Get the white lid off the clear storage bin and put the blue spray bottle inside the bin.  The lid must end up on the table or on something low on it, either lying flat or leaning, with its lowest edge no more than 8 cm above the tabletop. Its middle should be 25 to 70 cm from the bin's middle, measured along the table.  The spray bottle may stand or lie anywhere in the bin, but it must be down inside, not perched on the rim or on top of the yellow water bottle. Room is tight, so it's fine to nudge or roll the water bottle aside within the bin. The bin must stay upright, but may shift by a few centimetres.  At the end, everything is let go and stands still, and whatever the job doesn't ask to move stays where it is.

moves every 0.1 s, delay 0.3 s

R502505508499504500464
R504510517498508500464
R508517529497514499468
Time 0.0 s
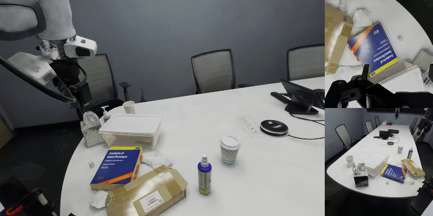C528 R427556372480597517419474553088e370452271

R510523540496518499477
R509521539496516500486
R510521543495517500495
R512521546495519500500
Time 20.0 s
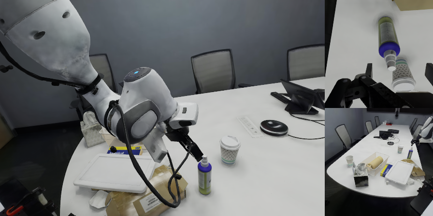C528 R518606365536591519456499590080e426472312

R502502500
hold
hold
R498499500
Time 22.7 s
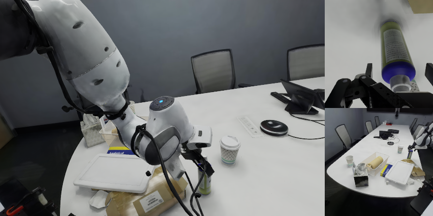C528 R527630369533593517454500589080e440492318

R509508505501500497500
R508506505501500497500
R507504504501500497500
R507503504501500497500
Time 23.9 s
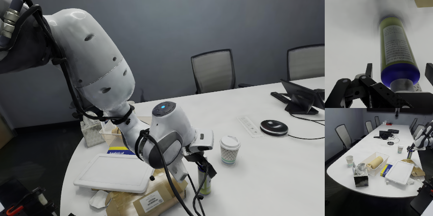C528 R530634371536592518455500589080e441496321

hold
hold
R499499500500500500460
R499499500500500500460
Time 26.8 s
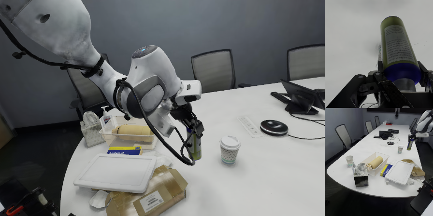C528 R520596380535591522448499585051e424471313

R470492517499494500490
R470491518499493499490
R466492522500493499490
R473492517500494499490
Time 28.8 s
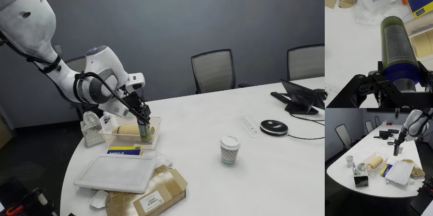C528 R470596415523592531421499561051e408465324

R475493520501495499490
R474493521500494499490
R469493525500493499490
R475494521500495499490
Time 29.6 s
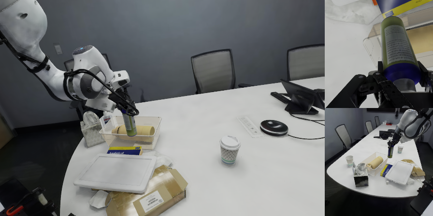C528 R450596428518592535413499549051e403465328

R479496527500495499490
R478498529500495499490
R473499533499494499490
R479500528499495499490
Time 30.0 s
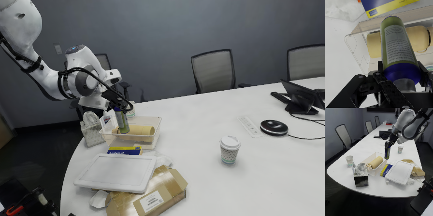C528 R441595434517592537410499543051e400465330

R477500529499495499490
R476500530499494499490
R472500534498494499490
R479500528498495499490
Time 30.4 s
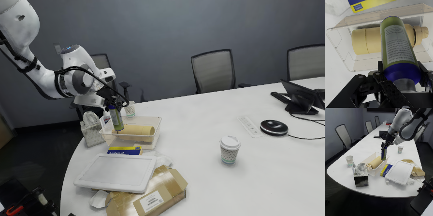C528 R431595441514591539407499537051e398466333

R478502530498495499490
R478505530499495499490
R477506530499494499490
R482506526498495499490
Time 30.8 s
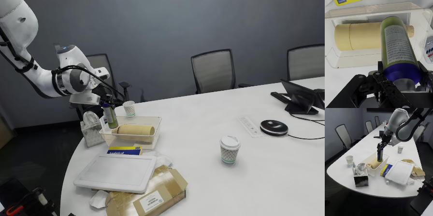C528 R422595447511591539405499531051e396468336

R488510522498497499490
R495513518498498498490
R498515515
R500515514
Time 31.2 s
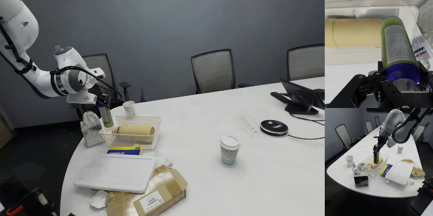C528 R413597453508591540403498525051e395470340

R501513514
R503507513
R504506512
R505506510
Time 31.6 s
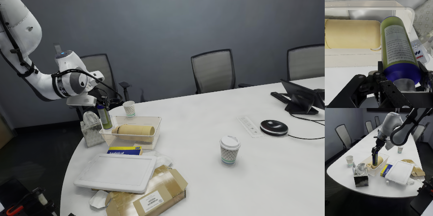C528 R411602455508592539403499523051e395473343

R506507510
R505508510
R505506510
R505504511
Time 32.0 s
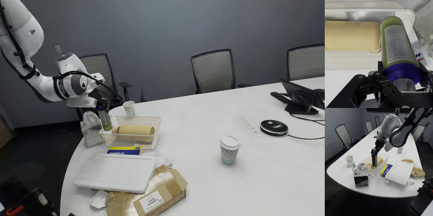C528 R411604455508592538403499523051e394474345

R505501511
R505499511
R505498510
R504498510
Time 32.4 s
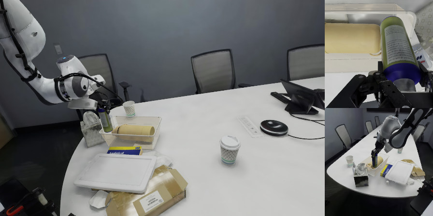C528 R411606455508592537403500523051e394475346

R504499508
R502500506
R501501503
hold
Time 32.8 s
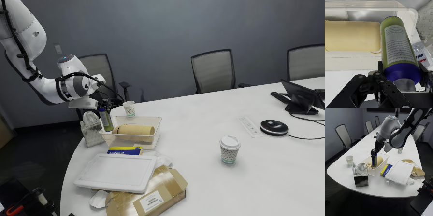C528 R412606457509592538403500524051e394476346

hold
hold
hold
hold
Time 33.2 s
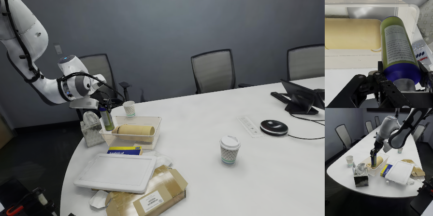C528 R412606458510592539403500524051e395477347

R501510501
R501522502
R501534503
R500543504
R500546504
R500543504
R501532505
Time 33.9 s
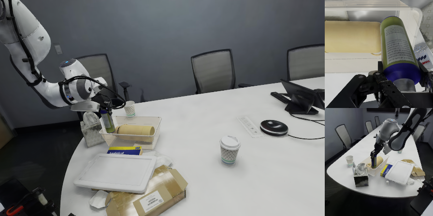C528 R412611458510592539403501524051e394480349

R502526505
R502521505
R502518504
R501516503
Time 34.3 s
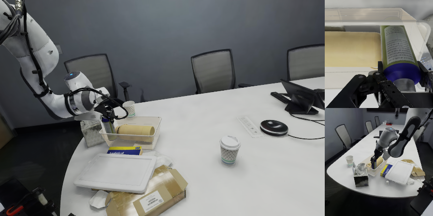C528 R412624458510592538403500524051e394488356

R501514502
R501510502
R501509502
R501508502
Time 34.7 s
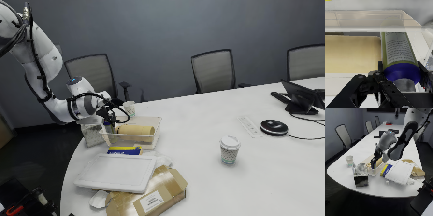C528 R412629458510592538403501523051e394491358

R501509501
R501510501
R501508501
R501506501
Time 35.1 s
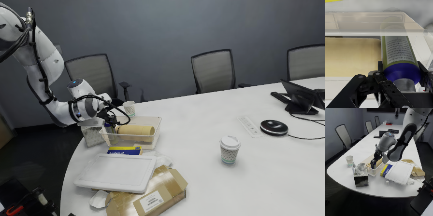C528 R412631459510592539403501523051e394493359

R501503501
R501502501
hold
hold
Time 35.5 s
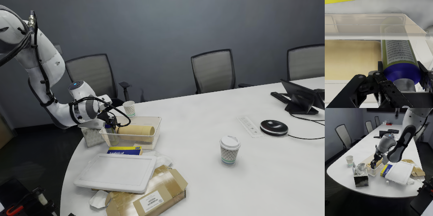C528 R412633459510592539403501523051e394495360

hold
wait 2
R500500500500500501518
R500500500500500501518
R500500500500499500518
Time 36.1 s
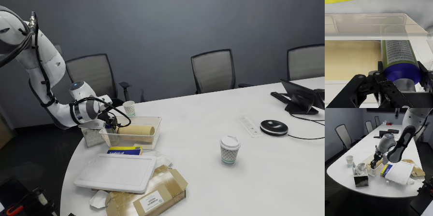C528 R412634459510592539403501524051e394495360

R500500499500499500511
R499502497
R499502497
R499502497
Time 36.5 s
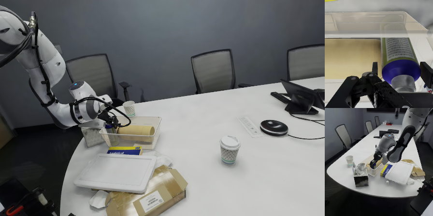C528 R412633460510591539403500524069e394495360

R499502497
R499502497
R499501497
R499500498
hold
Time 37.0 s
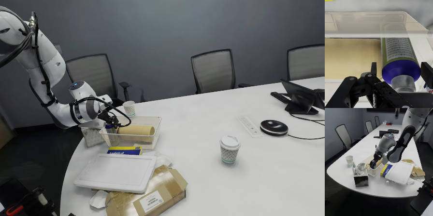C528 R412633459510591539403501523068e394495360

R499489494
R498479490
R497461482
R495445476
R493436470
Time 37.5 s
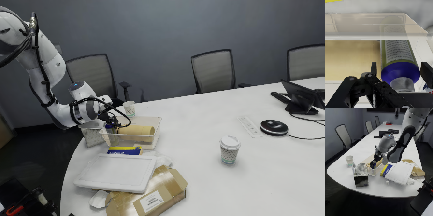C528 R412633459510591539403500523068e394493359

R493433466
R493440465
R494449466496501500500
R495462470496501500500
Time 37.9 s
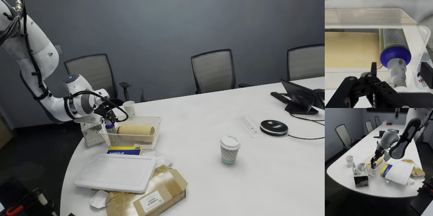C528 R411621456509591542403499523068e393486354

R496471475496501500500
R498483480496501500500
R499490485496500500500
R501494489497500499500
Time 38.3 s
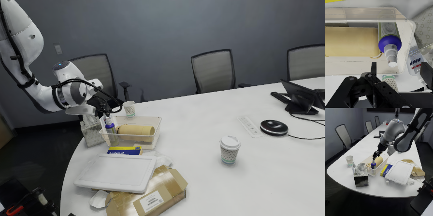C528 R410607450509590542403499523068e393474345

R501496492497501499500
R501496493497501499500
R502496494
R501495495
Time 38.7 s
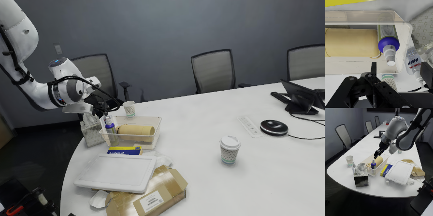C528 R409605448508591541403499522068e392471342

R501496496
R500497497
hold
hold
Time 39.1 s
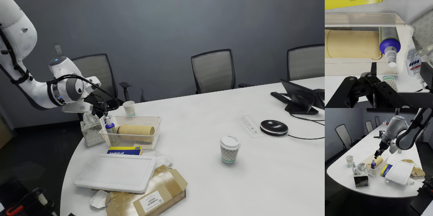C528 R409604446509592539403500523068e392470341

hold
R500502501
R500501502
R500501502
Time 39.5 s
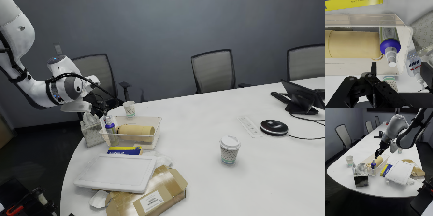C528 R409603446509592539403500523068e392470340

R500501502
R501501502
R501501502
R500501502
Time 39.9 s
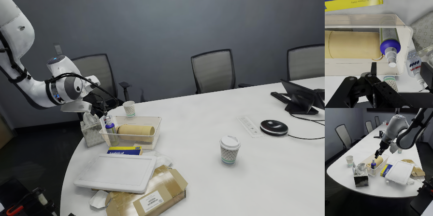C528 R409603446510592539403500523068e391470340

R500501502
R500501502
R500501502
R500501502
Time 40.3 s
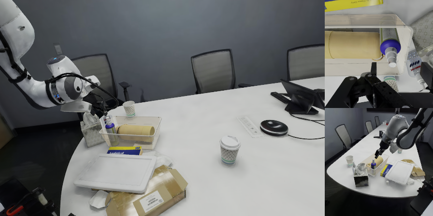C528 R409603446510592539403500523068e391470340

R500501502
R500501502
R500501502
R500501502
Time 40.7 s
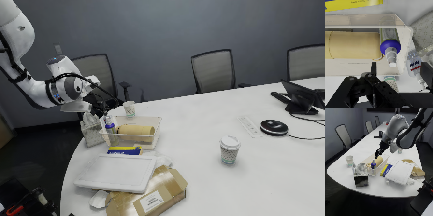C528 R409603446510592539403500523068e391470340

R500501502
hold
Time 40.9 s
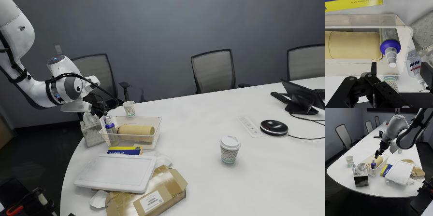C528 R409604446510592539403500523068e391470340

done
